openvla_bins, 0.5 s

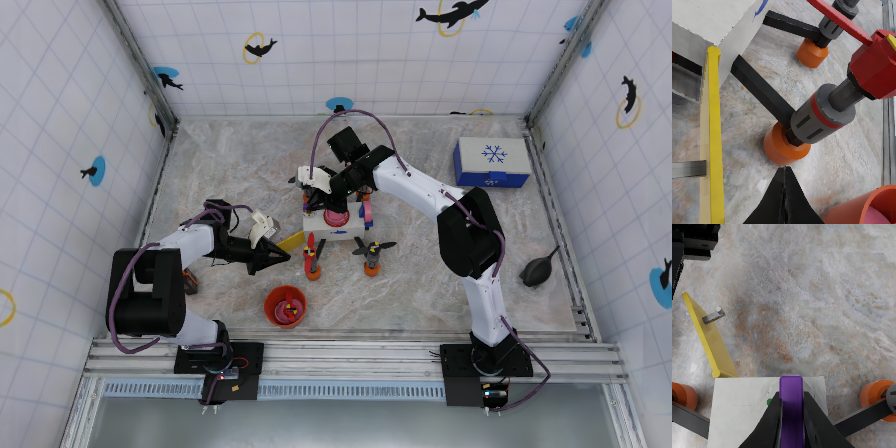R -60 -45 962, -69 40 60, -6 -86 50, 10. L -123 80 952, 87 19 45, 30 52 -80, 0. Camera 950, -2 -49 -87

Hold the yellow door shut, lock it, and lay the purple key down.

130 130 129 128 140 123 0 112 106 140 126 129 130 2
